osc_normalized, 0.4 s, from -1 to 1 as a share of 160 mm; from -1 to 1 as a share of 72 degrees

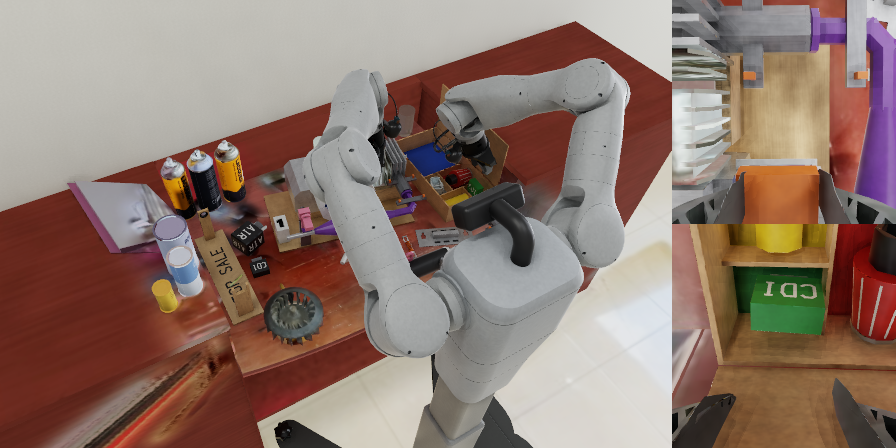R 418 -350 120, -5 -42 -90, 100 -3 -4, 52. L 492 -49 186, -1 -17 -99, -98 20 -2, 34. Camera -363 525 1178, 57 -31 -76, -48 -88 0

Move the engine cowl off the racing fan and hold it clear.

[0.000, 0.000, 0.000, 0.000, 0.000, 0.000, -0.26, 0.044, 0.215, 0.298, -0.103, -0.020, 0.007, 0.34]
